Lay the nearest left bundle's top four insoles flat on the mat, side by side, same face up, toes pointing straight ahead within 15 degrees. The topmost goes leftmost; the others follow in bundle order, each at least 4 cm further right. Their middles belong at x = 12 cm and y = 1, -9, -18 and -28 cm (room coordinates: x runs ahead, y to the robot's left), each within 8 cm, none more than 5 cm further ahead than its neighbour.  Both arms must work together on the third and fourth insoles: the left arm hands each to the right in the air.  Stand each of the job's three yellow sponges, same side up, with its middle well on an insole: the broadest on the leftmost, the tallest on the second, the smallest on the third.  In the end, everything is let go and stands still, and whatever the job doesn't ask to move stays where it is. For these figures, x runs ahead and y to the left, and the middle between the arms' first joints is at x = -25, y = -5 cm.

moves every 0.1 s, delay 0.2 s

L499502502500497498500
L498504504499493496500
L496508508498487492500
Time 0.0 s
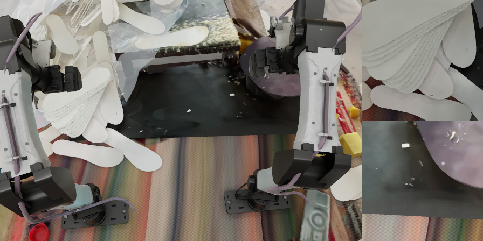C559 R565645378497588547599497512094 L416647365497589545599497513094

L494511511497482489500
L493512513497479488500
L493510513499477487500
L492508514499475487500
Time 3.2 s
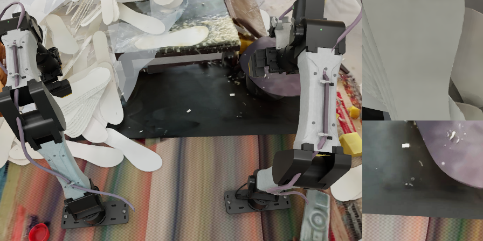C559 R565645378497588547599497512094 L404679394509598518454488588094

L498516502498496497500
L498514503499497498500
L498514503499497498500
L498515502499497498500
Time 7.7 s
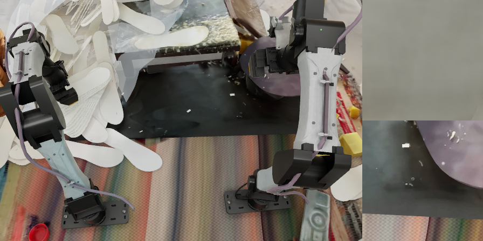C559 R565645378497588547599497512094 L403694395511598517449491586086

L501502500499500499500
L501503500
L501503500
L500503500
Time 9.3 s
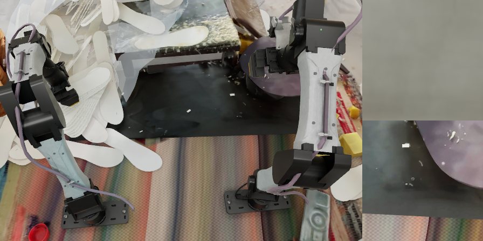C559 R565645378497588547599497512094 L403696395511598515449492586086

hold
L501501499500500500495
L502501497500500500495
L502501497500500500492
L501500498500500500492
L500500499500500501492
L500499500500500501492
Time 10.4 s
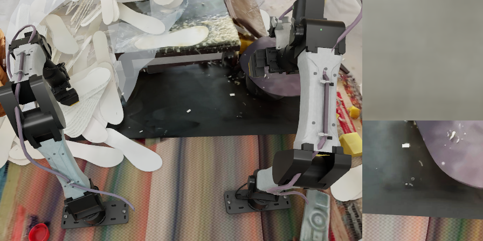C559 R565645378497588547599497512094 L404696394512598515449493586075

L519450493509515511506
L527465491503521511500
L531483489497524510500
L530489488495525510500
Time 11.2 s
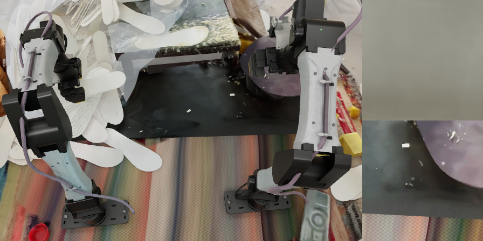C559 R565645378497588547599497512094 L420684389507599513482488598075

L527483487497527509500
L526482489497527509500
L526481491498527508500
L526480494499527507500
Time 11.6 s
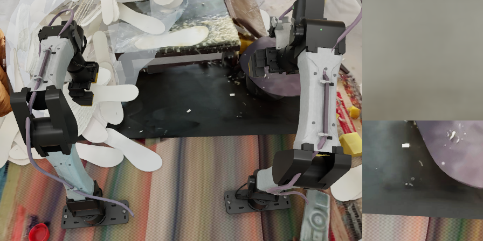C559 R565645378497588547599497512094 L430683383504600502508497600075

L526482497500527506500
L526485499500527505500
L526489502500528504500
L526492505500528503500
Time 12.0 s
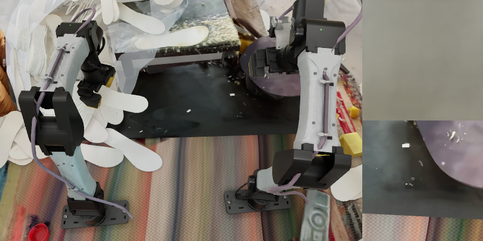C559 R565645378497588547599497512094 L439681380500600497533503594075

L526497508499528503500
L526499510500529503500
L526501512501529502500
L525501514501529502500
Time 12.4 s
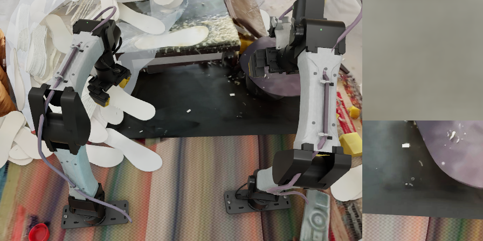C559 R565645378497588547599497512094 L448681381499600495556505582075

L525501515502529501500
L526502515502530501500
L527502515502530501500
L528502516502530501500
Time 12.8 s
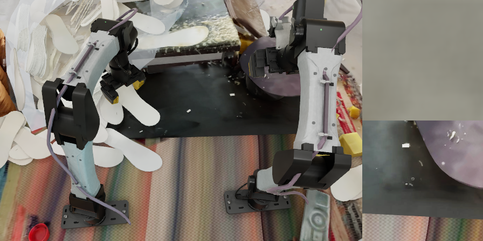C559 R565645378497588547599497512094 L457684383498600493576506565075

L527510517502530500500
L526517517502530500500
L521526517502526500500
L517531515502523500500
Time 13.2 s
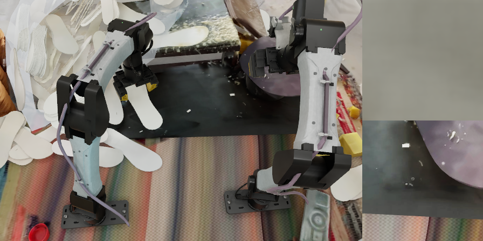C559 R565645378497588547599497512094 L465689387497600494591505542075

L513534511501520500500
L508540505499517501500
L507543504498515501500
L506540502498514501500
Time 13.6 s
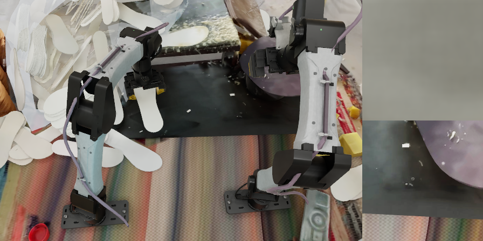C559 R565645378497588547599497512094 L469700393498600498597502525075

L505528500499511501500
L505523500499510501500
L505520502500509500500
L506521502499508500500
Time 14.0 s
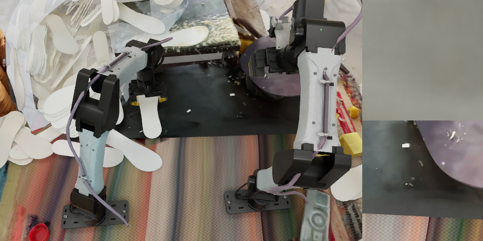C559 R565645378497588547599497512094 L470711394498600497598502517075

L505520499498508501500
L504516499499507501500
L504512500500506500500
L504511500500506500500
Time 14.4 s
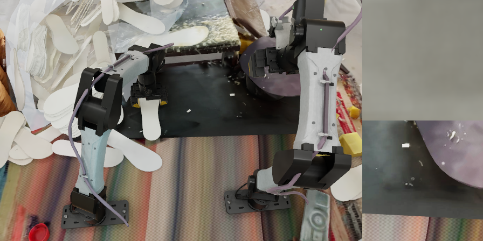C559 R565645378497588547599497512094 L470717395498600497599502513075

L505511500499506501500
L504512499499505501500
L504511499499505501500
L505507499500505500500
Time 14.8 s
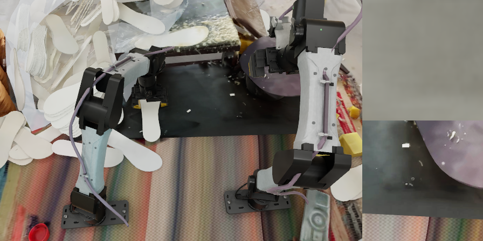C559 R565645378497588547599497512094 L470720396498600497599502511075

L504505499499505500500
L504503499499504501500
L504503499499504501500
L504501499500504500500
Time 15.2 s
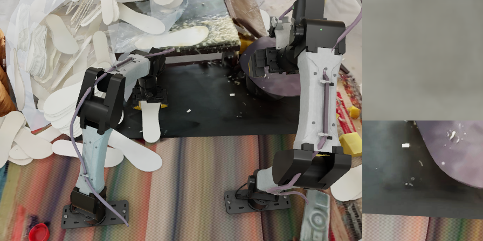C559 R565645378497588547599497512094 L470722396498600497599502510075

L504501499500503500500
L504501499500503500500
L504501499500503500500
L504501499500503500520
L504501499500503500520
L504501499500503501512
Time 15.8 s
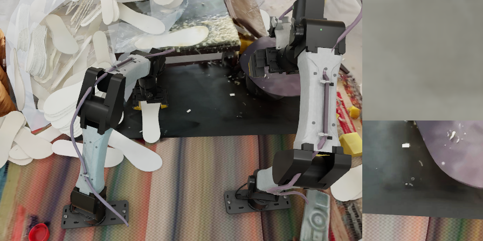C559 R565645378497588547599497512094 L470722396498600497599502510082

L504501499500503501500
L503501499
L502501500
L502490499503502499500
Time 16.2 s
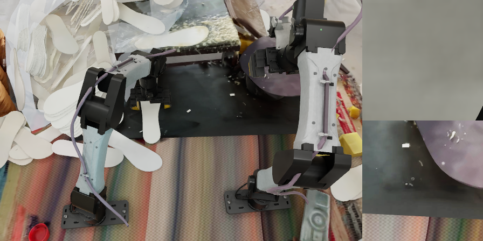C559 R565645378497588547599497512094 L471722396498600497600502508093

L504478499506502498500
L500460496509497497500
L498442495512491496500
L493437498512484495500
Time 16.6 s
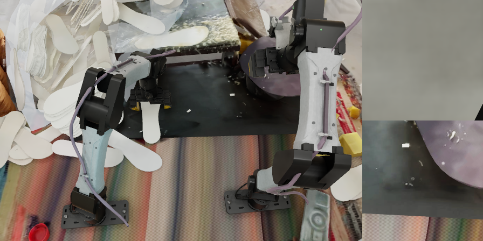C559 R565645378497588547599497512094 L470721394498600498600502508093

L487444497509478495500
L483457492504474496500
L478465490501471496500
L477464491502471495500
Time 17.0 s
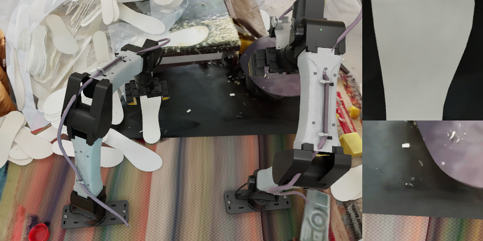C559 R565645378497588547599497512094 L469705393502600507597496523093

L478460492503471495500
L479459491504471495500
L479460492504471495500
L478462493504471495500
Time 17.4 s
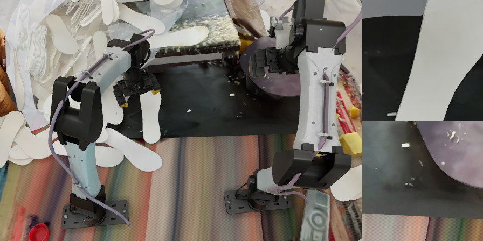C559 R565645378497588547599497512094 L462697389503600506587494549093

L477463493503470495500
L476465496503470495500
L475465498504471495500
L473465502506471495500
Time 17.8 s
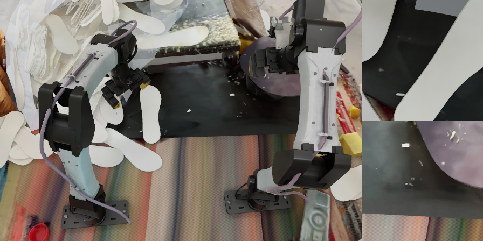C559 R565645378497588547599497512094 L454691386505600506570493571093

L472466503507471495500
L471469504506472496500
L470471504505472496500
L468475505505472496500
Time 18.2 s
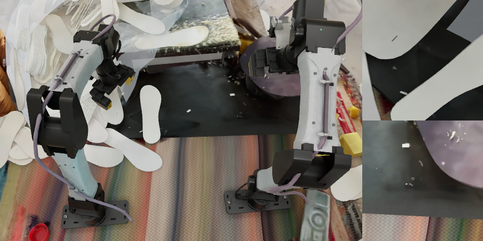C559 R565645378497588547599497512094 L445686385506600507547491588093

L466477506505472495500
L466479505505472495500
L466480506505473496500
L467481506504473496500
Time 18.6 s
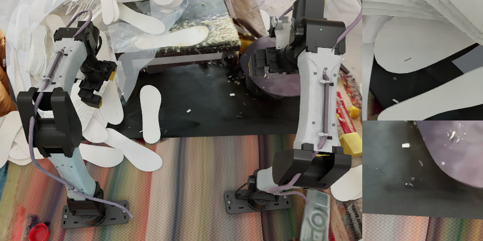C559 R565645378497588547599497512094 L434684387508599510520489597093

L466482506503473496500
L465485506502473495500
L465490506501473495500
L466492506500473495500
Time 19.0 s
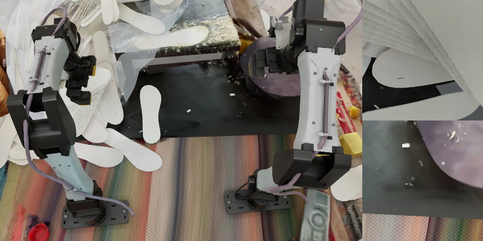C559 R565645378497588547599497512094 L423680388509599514493487599093

L466491506500473495500
L466492507501472495500
L466494507501473495500
L477494505501480496500
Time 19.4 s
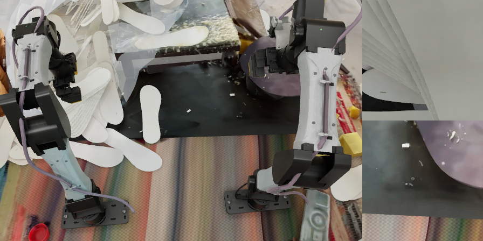C559 R565645378497588547599497512094 L412680390510598515466489594093

L486501505501487498500
L492506505501492499500
L493511504501493499500
L493515501499494498500
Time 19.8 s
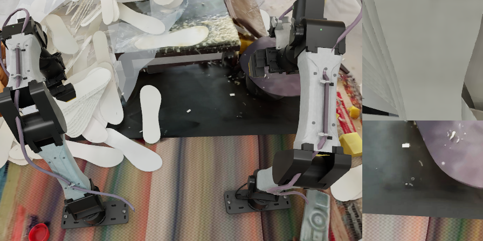C559 R565645378497588547599497512094 L407681392510598517452490587093

L494514499498495498500
L495511500499496499500
L495509500499496499500
L496509500499496499500
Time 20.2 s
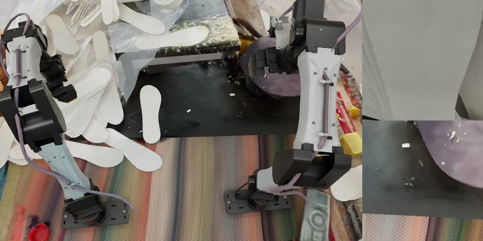C559 R565645378497588547599497512094 L405686393510598517449491586093

L495509500499496499500
L495509499499496499500
L496507499499496499500
L496504499499497499500
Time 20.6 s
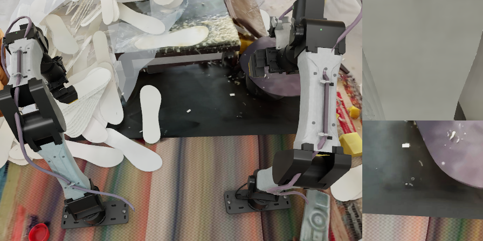C559 R565645378497588547599497512094 L405688393511598517448491585093

L497502499
L497501499
L497500499
L497500499
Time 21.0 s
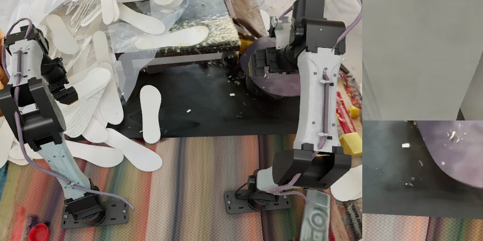C559 R565645378497588547599497512094 L405689393511598517448491585093

L497500499
L497500499
L497500499
L497500499
L497500499
L497500499
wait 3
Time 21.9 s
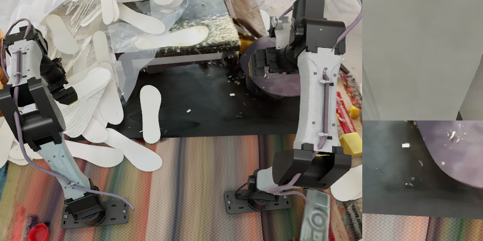C559 R565645378497588547599497512094 L404689393511598516446492584093

hold
L500502501
L500505501
L499507501
L500509501
L500511500
L500511500
L500510500
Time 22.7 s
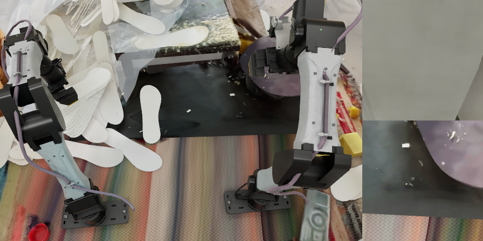C559 R565645378497588547599497512094 L404691393511598517446492584093

L500509500
L500507499
L500507499
L500505499
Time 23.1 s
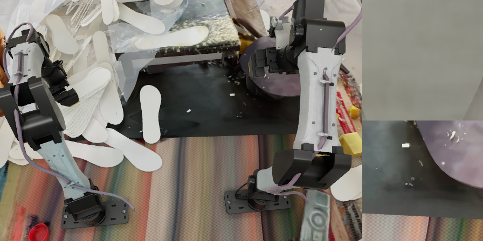C559 R565645378497588547599497512094 L404693394511598517446492584093

L501504500
L500504500
L500504500
L500503500
L500502500
L500502500
L501502500
L501502500
L501502499
L500502499
L501502499
hold
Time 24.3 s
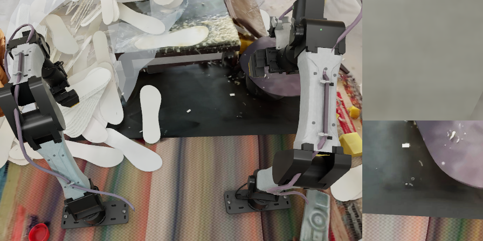C559 R565645378497588547599497512094 L404694393511598516446492584093

hold
hold
hold
hold
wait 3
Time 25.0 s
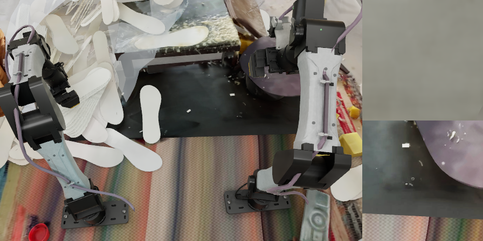C559 R565645378497588547599497512094 L404695393511598516446493584093

L500499501500500500495
L500500501500500500495
L500501501500500500492
L500501501500500500495
L500502500
L500502500
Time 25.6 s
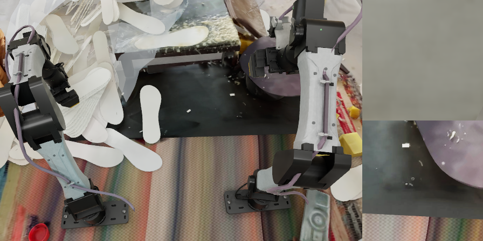C559 R565645378497588547599497512094 L404695393511598516446492584085

L500503500
L500502500
L500503500
L500503500498500500500
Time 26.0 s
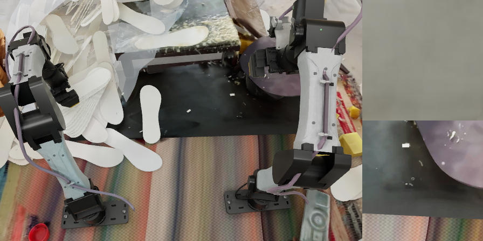C559 R565645378497588547599497512094 L404695393511598516446492584085

L500503500
L500504500
L500503500
L500504500
L500505500
L500505500
L500506500498500499500
L500507500
L500508500497500499500
L501507500
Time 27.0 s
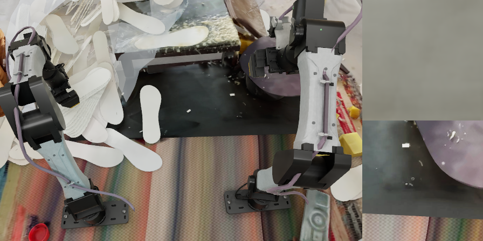C559 R565645378497588547599497512094 L404697393511598515446493584085

L500508500
L500500500500500500500
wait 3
L501501499500500500495
L502501498500500500495
L501501498500500500492
L501501499500500500492
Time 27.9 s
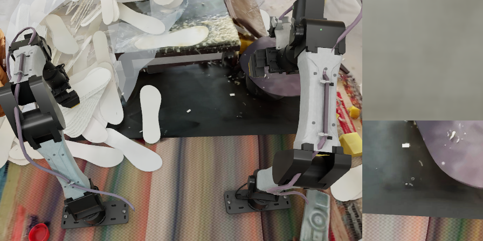C559 R565645378497588547599497512094 L404697393512598515446494584081

L500501500500500500492
L500501500500500501492
L500489500503500502492
L500477500506500503492
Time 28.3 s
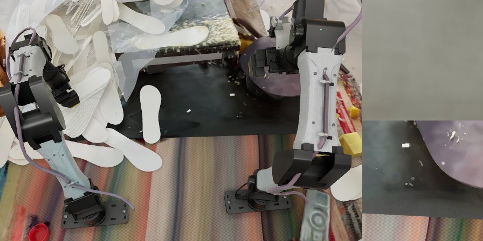C559 R565645378497588547599497512094 L404697393512598515446494584075

L505461498510504507495
L510446497513509510506
L516452495509516511500
L523468494503522511500
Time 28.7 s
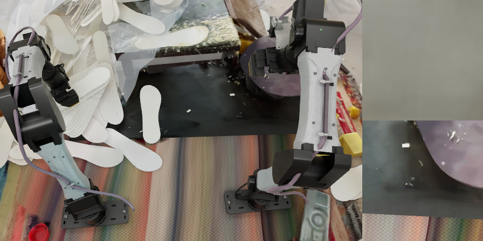C559 R565645378497588547599497512094 L405690392510597521446487584075

L526485492497526511500
L525488492497527511500
L523486492497528511500
L523484491497528511500
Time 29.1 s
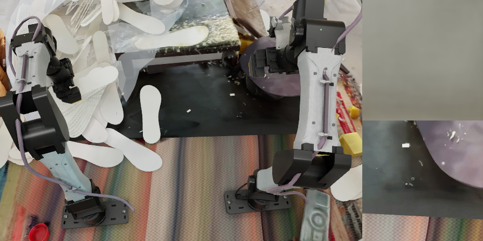C559 R565645378497588547599497512094 L413685390508598519467484593075

L522483492498528511500
L522480494499528510500
L521479494500528510500
L521477495500529509500
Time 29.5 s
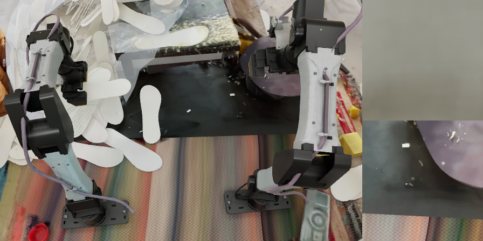C559 R565645378497588547599497512094 L422685386506599509494491599075

L521477496500529509500
L522477497500529508500
L522479497500529508500
L522481497500529507500
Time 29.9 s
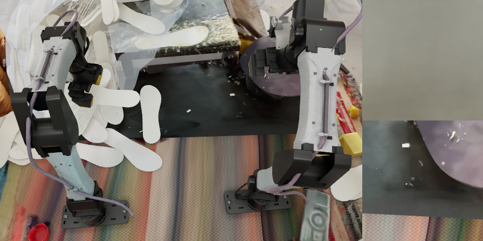C559 R565645378497588547599497512094 L431683383503600502521497598075

L525485499499529506500
L527488501499529505500
L533493505499529504500
L537499507498529504500
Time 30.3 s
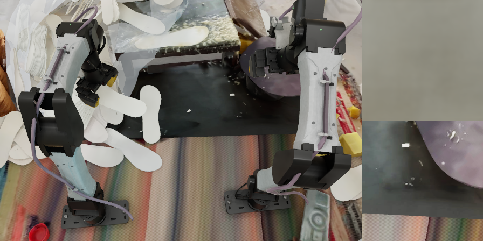C559 R565645378497588547599497512094 L440679380500600499547501588075

L525500507499521504500
L525501509500519503500
L528501511501520503500
L529501511501519502500
